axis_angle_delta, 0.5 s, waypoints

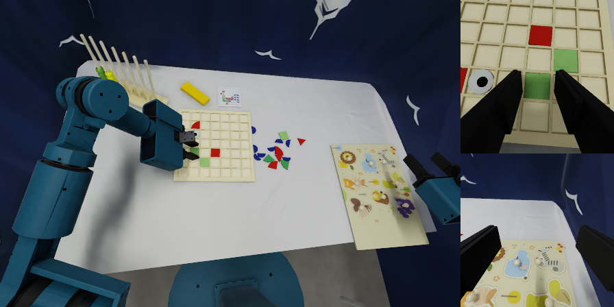R 378 -429 129, 93 -2 -37, -2 -100 -1, 72. L 487 136 21, -2 -57 -82, -100 2 0, 31. Camera 255 131 583, 35 -16 -92, -12 -99 12

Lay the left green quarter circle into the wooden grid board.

right position: 0.0 0.0 0.0; rotation: 0.79 -0.28 0.55 0.1
left position: 0.1 0.1 2.2; rotation: -0.12 -0.76 -0.64 0.1; gripper: 3.1
